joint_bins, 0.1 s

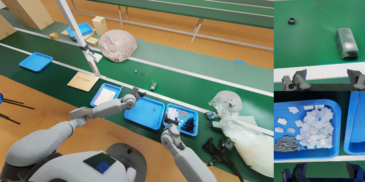R joints -28 28 -39 122 -86 16 -60, 495 -236 132, 71 0 -71, 1 100 0, 69. L joints 37 -66 19 -90 -71 32 -55, 642 75 87, 76 -3 -65, -3 -100 1, 73. Camera 171 -101 922, 46 23 -86, 42 -91 -2

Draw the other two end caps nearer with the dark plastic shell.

128 128 128 128 128 128 128 175 124 122 129 137 130 126 128 181
